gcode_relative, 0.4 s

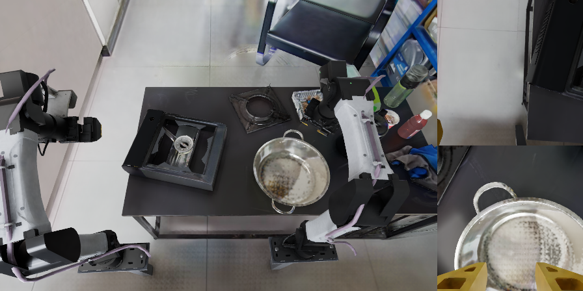R 323 -339 244, 29 -10 -95, -60 -79 -10, 31. L 275 348 314, 46 0 -89, 2 -100 1, 94. Camera -124 -13 889, 51 -3 -86, -5 -100 1

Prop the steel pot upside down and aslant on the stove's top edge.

T1 G91 G1 X22.4 Y1.9 Z-30.3 A3.6 B4.0 C-15.7 S30.4
